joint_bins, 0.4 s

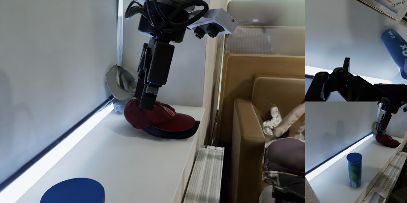R joints -26 -20 36 -143 32 135 -41, 476 123 285, 19 21 -96, -49 87 9, 85. Camera 313 509 420, 33 -89 -30, -94 -35 0

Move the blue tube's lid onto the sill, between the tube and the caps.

127 148 150 151 95 118 154 248
